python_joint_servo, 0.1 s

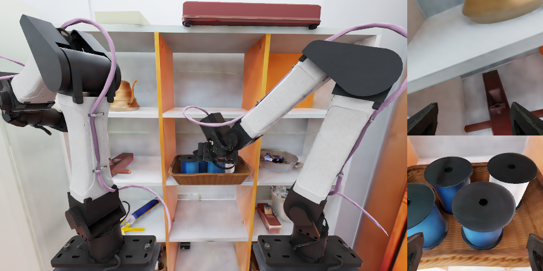R joints 48 78 32 9 40 30, 307 -41 445, 88 2 -47, -1 -100 -6, 89. L joints 62 83 58 -8 63 48, 303 468 581, 97 -8 -25, -16 -94 -30, 61. Camera -299 13 676, 97 -1 -24, -1 -100 1
right.servo_j([0.841, 1.369, 0.551, 0.162, 0.702, 0.528])
right.gripper.move(0.089)
left.servo_j([1.078, 1.441, 1.016, -0.141, 1.098, 0.831])
left.gripper.move(0.061)

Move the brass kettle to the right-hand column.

right.servo_j([0.881, 1.345, 0.616, 0.069, 0.775, 0.588])
right.gripper.move(0.090)
left.servo_j([1.045, 1.456, 1.146, -0.113, 1.152, 0.762])
left.gripper.move(0.052)
